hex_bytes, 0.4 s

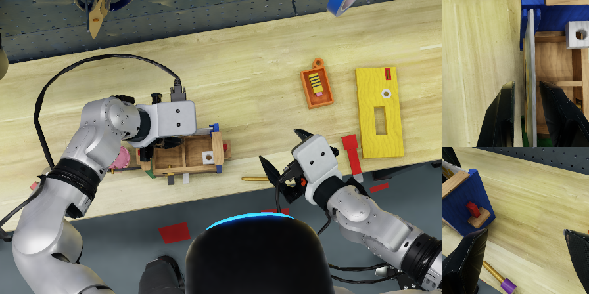R 95 925 155, -56 48 67, 79 8 61, 67. L -68 949 183, 52 85 5, 7 2 -100, 22. Camera 1029, 0 99 17, 100 0 0

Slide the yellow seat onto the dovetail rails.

7369F97C56A86A691209E800800800800800800B9B
